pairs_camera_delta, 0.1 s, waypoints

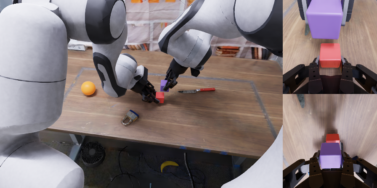R 118 -46 868, -36 62 70, -9 73 -68, 39. L 77 17 927, 76 49 44, -6 72 -70, 39. Camera 703, 0 -71 -70

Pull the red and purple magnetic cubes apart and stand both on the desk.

R: position x=+72 y=+16 z=+7 rotation rx=-2.2 ry=+3.7 rz=+2.3 grip=-39 | L: position x=-46 y=-25 z=-3 rotation rx=-1.2 ry=-0.1 rz=-0.7 grip=-39
